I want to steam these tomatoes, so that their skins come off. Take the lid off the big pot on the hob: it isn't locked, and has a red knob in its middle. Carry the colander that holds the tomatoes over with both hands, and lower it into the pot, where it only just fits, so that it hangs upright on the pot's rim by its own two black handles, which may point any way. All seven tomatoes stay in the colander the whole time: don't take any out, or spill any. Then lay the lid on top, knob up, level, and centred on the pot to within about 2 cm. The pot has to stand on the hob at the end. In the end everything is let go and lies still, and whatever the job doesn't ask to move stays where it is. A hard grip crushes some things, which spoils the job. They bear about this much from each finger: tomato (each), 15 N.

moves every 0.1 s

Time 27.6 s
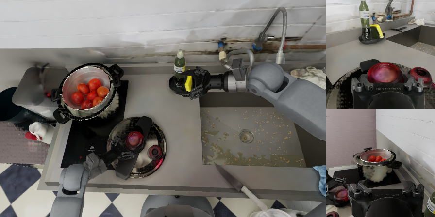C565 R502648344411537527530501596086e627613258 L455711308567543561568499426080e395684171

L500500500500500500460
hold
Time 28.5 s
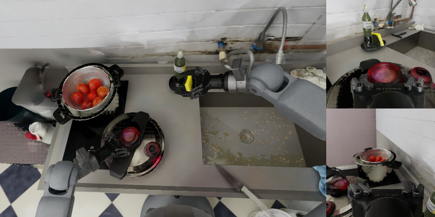C565 R502648344411537527530501596086e627613258 L454694308567545560568496427080e387680175

L504425500503501500490
L504425501503501500490e443422514
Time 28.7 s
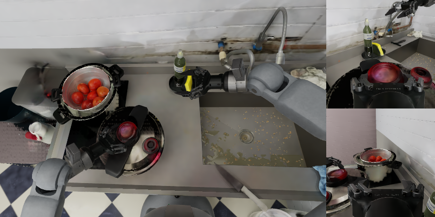C565 R502648344411537527530501596086e627613258 L454678308567543561568496427080e380674179

L497433505502501502490e450417517
L490436513502501502490
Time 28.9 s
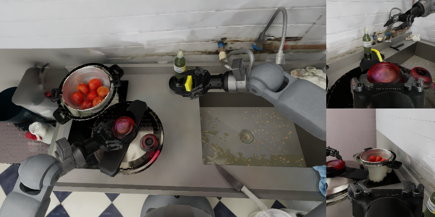C565 R502648344411537527530501596086e627613258 L454661309568543559567496426080e367654183

L472453531
L458469545e482465531
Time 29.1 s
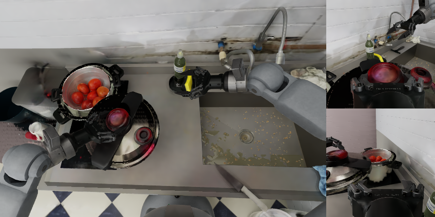C565 R502648344411537527530501596086e627613258 L448654315568544559566498425080e363646190

L449484553e485467530
L449491554
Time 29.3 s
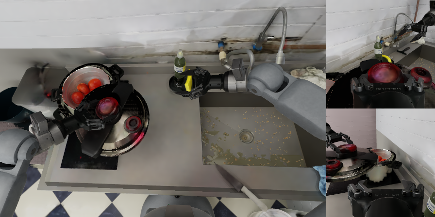C565 R502648344411537527530501596086e627613258 L439652325568544559566498425080e360639196

L449497554
L449495554
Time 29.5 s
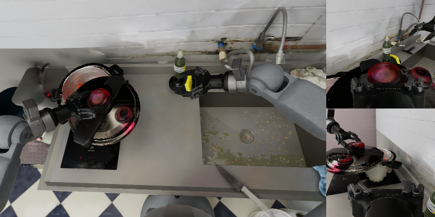C565 R502648344411537527530501596086e627613258 L429652336568544559566498425080e358636204

L450495553
L449495553
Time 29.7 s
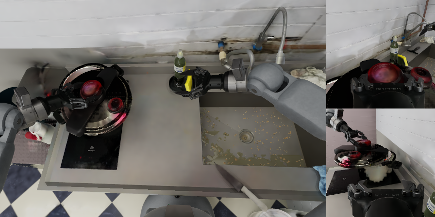C565 R502648344411537527530501596086e627613258 L422652344568544559566498425080e357634210

L453495548
L456494545
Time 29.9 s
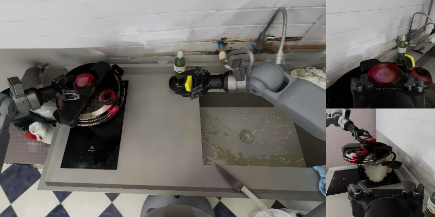C565 R502648344411537527530501596086e627613258 L411652355568544559567498425080e357630220

L463498539
L467502535
